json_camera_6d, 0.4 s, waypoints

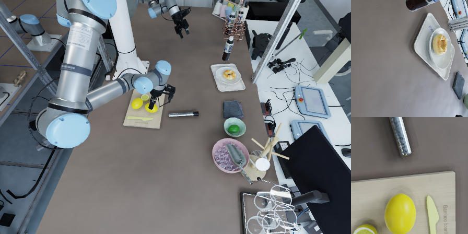R -143 -84 1113, -29 50 82, -19 81 -56, 88. L 77 -628 1403, 44 85 28, 46 5 -89, 88. Camera 1017, 1 -57 -82
{"right": {"position": [-0.143, -0.084, 1.113], "rotation": [0.940, 0.314, 0.136, -0.188, 0.806, -0.562], "gripper": 0.088}, "left": {"position": [0.077, -0.628, 1.403], "rotation": [0.772, -0.518, 0.369, 0.460, 0.055, -0.886], "gripper": 0.088}}

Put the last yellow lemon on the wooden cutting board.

{"right": {"position": [-0.141, -0.086, 1.099], "rotation": [0.939, 0.315, 0.138, -0.190, 0.809, -0.556], "gripper": 0.088}, "left": {"position": [0.077, -0.627, 1.403], "rotation": [0.769, -0.520, 0.372, 0.462, 0.051, -0.885], "gripper": 0.087}}
